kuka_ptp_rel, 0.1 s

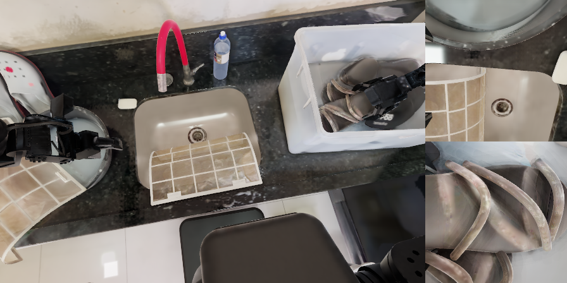R joints -54 -87 59 -90 -6 -12 78, 410 -491 147, 8 18 -98, 97 22 12, 81. L joints 47 114 33 -93 155 61 28, 396 333 145, 7 -32 -95, 8 -94 32, 80. Camera 174 47 775, 30 -5 -95, -17 -99 0

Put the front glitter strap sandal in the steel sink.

R: PTP_REL {A1 -0.04, A2 0.07, A3 -0.02, A4 0.12, A5 -0.04, A6 -0.04, A7 0.15}
R: GRIP(40.1)
L: PTP_REL {A1 2.75, A2 0.29, A3 -0.06, A4 -1.95, A5 -0.06, A6 -2.88, A7 -2.17}
L: GRIP(74.1)
